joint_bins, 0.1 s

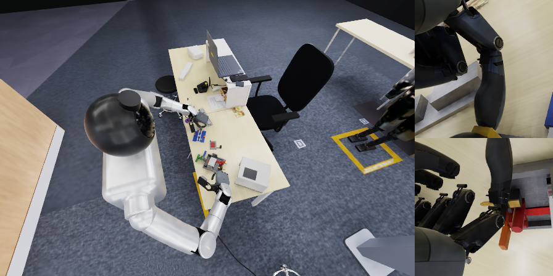R joints -42 -34 67 -82 30 26 -29, 322 -159 71, -31 13 -94, 39 92 0, 37, tips 22 90 50, 6 151 132, -22 87 78, -43 102 82, -63 120 75. L joints -30 38 -50 -66 -44 -12 -16, 408 324 20, 0 1 -100, -86 51 1, 3, tips 20 -61 65, 13 -120 128, -18 -101 59, -38 -117 63, -56 -130 67. Camera 177 -462 1081, 19 52 -83, 94 -34 0

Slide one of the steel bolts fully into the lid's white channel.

128 128 128 128 128 128 128 99 128 128 128 128 128 128 128 128 128 128 128 128 128 128 128 128 128 128 127 128 128 129 0 128 128 128 128 128 128 128 128 128 128 128 128 128 128 128
